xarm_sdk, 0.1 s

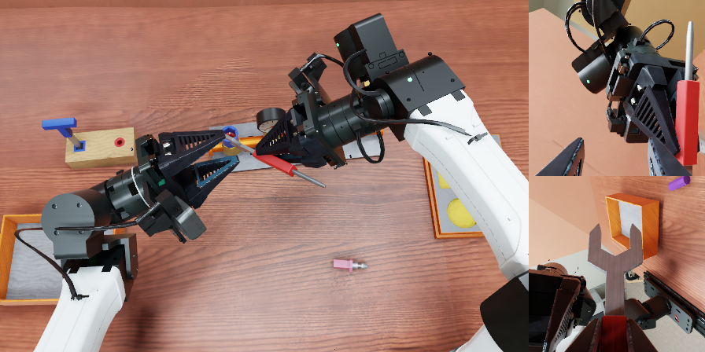R 298 41 279, -18 87 -46, -12 -48 -87, 15. L 282 100 332, 36 -92 16, -40 -31 -86, 38. Camera 37 41 896, 35 1 -94, -3 -100 -2
right.set_servo_cartesian([298.1, 40.7, 279.0, -117.9, 11.0, 6.1])
right.set_gripper_position(125)
left.set_servo_cartesian([281.5, 99.9, 331.8, -79.5, -28.8, -163.6])
left.set_gripper_position(325)

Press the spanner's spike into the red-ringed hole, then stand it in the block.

right.set_servo_cartesian([311.0, 59.1, 299.8, -110.9, 18.9, 8.2])
right.set_gripper_position(0)
left.set_servo_cartesian([285.7, 97.6, 335.2, -79.2, -28.7, -163.6])
left.set_gripper_position(333)
